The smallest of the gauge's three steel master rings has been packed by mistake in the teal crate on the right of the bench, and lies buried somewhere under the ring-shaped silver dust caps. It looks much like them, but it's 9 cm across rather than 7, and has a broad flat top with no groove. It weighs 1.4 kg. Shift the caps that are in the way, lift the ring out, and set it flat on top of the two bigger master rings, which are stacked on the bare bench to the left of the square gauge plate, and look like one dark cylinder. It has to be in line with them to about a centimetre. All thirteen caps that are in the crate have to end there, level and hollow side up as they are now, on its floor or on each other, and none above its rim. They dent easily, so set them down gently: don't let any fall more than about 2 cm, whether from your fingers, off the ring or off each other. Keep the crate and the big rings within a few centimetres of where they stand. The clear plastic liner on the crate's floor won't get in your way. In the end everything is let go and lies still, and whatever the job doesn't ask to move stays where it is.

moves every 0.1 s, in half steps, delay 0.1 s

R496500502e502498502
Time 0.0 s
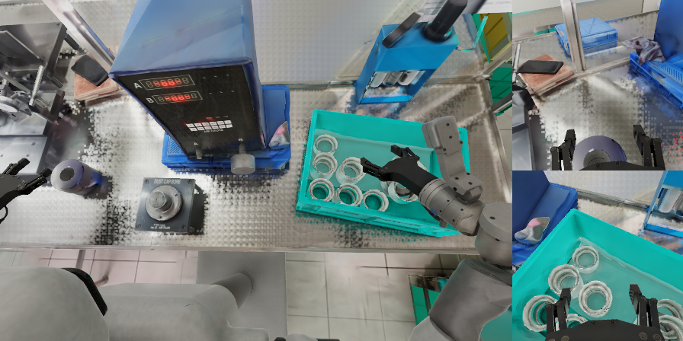C570 R557636306468559574593503537073e556637191 L342639306536530588592501462073e356649185

R485500511498494502500e509494509
R470500524496488502500e519488521
R456500535496484504500e528480532
R445504540494482504500e533472538
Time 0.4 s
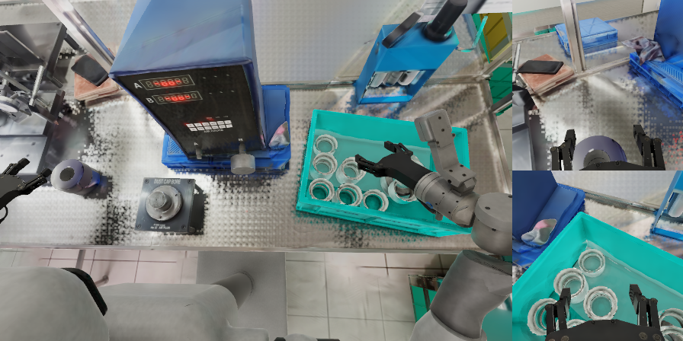C570 R553636308465559572591504541073e558636193 L342639306536530588592501462073e356649185

R441510540490480503500e539464543
R441514540486480501500e544454551
R444520536482482499500e544444553
R454526529480484497500e542432551
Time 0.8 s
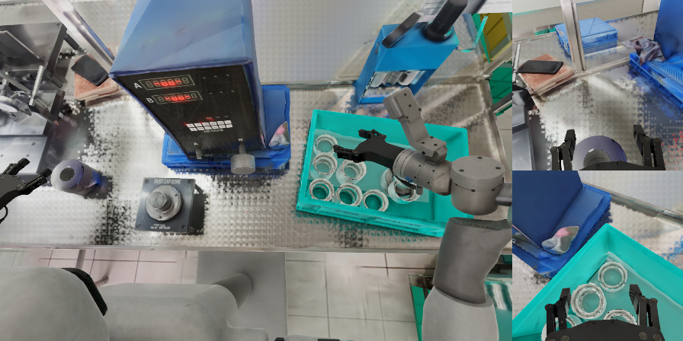C570 R541638316453562563584510553073e566629202 L342639306536530588592501462073e356649185

R471534522476488494500e540424549
R495542514473494488500e535414546
R519542507471502486500e529408538
R546542497471508484500e522404529
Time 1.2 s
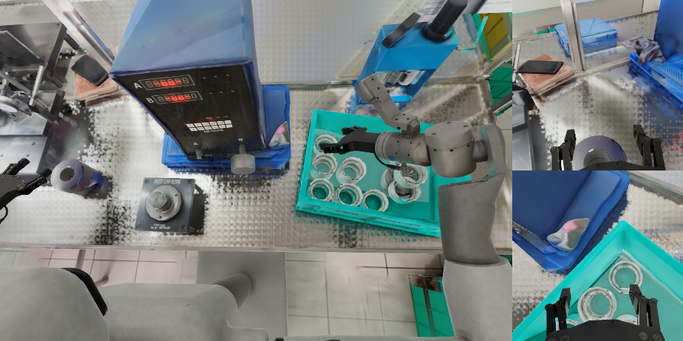C570 R534645321451575545580518557073e574611213 L342639306536530588592501462073e356649185

R574538491471514480500e515400521
R599532483472522478500e509400513
R619520476476528476500e502402502
R630510467478530475500e496406494
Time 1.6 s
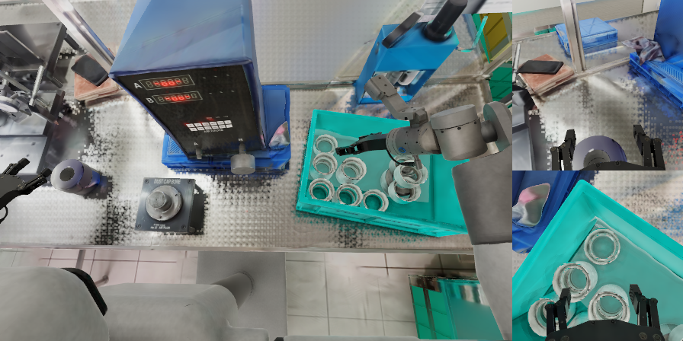C570 R549652318466588534588518544073e577591216 L342639306536530588592501462073e356649185

R639498458480534477500e491418489
R637486454485536479500e489426483
R631480451489534481500e487432481
R615476452491530485500e485444481
